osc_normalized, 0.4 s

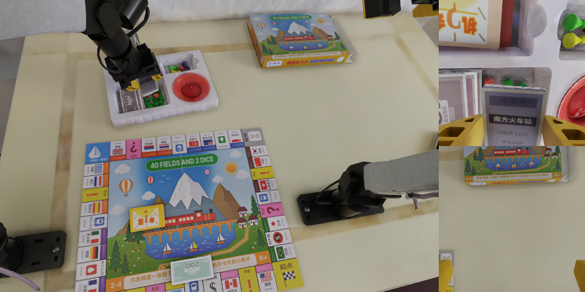R 277 -403 301, 46 -2 -89, -1 -100 2, 94. L 361 72 65, 18 -25 -95, 18 -94 28, 42. Camera -78 6 558, 43 -16 -89, -16 -98 10

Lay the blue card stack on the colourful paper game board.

[0.000, 0.000, 0.000, 0.000, 0.000, 0.000, -1.00, -0.043, -0.040, 0.010, 0.015, 0.021, -0.011, 0.21]
